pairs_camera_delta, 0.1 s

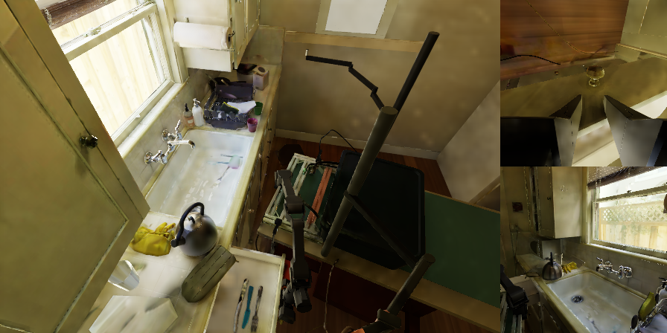R 134 621 1033, -35 85 39, -19 34 -92, 26. Camera 1250, 0 -68 -73

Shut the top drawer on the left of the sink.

position x=-14 y=-2 z=+2 rotation rx=+0.2 ry=+0.2 rz=+1.1 grip=+1
